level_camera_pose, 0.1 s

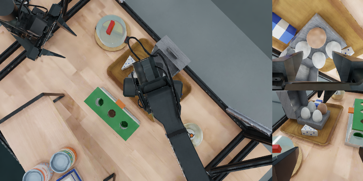R -230 570 190, 80 47 -38, -43 0 -90, 79. L 51 630 61, 1 96 26, -100 -1 6, 57. Camera 732, 0 100 7, 100 0 0
R443643298580547462457500410079 L513657265501596526400499506057

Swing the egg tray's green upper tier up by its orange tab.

R443643298580547462457500410080 L509655263492599511403489521057
